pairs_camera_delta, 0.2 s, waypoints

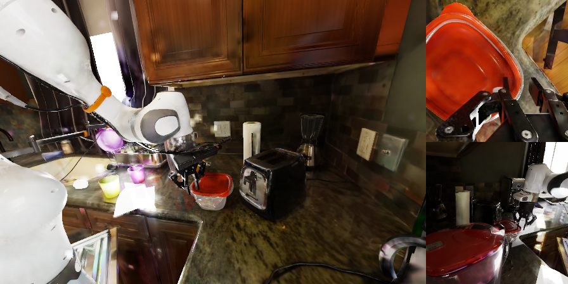R -75 173 559, 16 93 34, -82 32 -48, 34. Camera 426, -7 -95 -29

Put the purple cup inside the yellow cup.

position x=-4 y=-16 z=-3 rotation rx=-0.1 ry=-0.1 rz=+0.0 grip=+1
